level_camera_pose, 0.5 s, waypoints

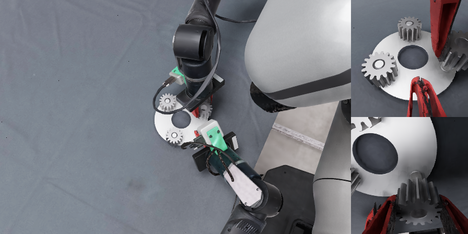R 70 756 309, 15 97 -17, 74 0 68, 42. L 58 772 248, -47 50 73, 84 0 54, 0. Camera 814, 0 93 36, 100 0 0
R518689327515597483574500568042 L514693312453550573584500554000

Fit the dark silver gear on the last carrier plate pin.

R518691327515597483574500568028
